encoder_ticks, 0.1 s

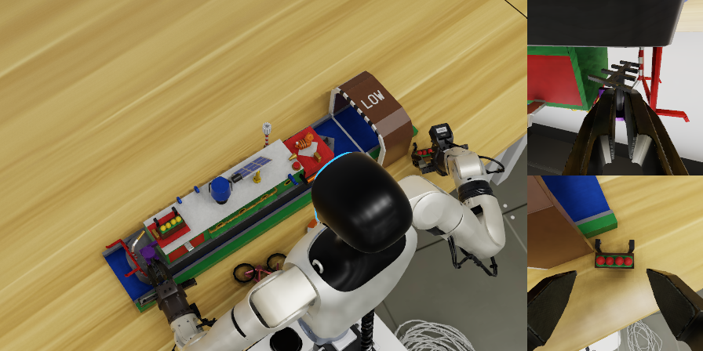R joints 34 -31 -35 -11 36 49 12, 137 -387 55, 56 -23 -79, -38 -92 -1, 73. L joints -12 47 -91 41 96 76 0, 288 227 86, 99 -17 -2, 17 99 -3, 7. Camera -308 417 1554, 37 -29 -88, -62 -79 0
2439,1692,1655,1917,2459,2606,2187,73,1913,2582,1009,2517,3135,2911,2051,7

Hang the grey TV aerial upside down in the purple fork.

2439,1692,1655,1917,2459,2606,2187,72,1913,2581,1009,2517,3133,2911,2052,0
